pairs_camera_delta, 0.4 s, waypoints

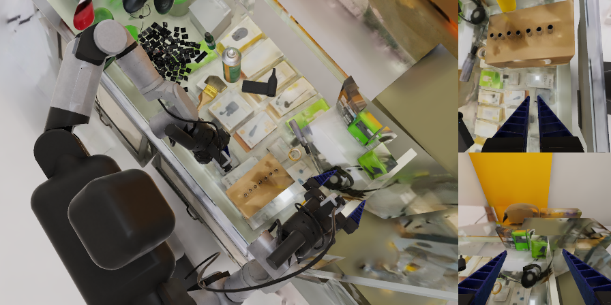R 309 91 1096, 73 -59 36, 67 73 -16, 103. L -9 18 1333, 50 41 76, -72 69 10, 16. Camera 1379, 0 -20 -98

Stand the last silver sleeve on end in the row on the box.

R: grip=+1 | L: position x=-4 y=-17 z=+28 rotation rx=+17.3 ry=-13.2 rz=+16.5 grip=-1
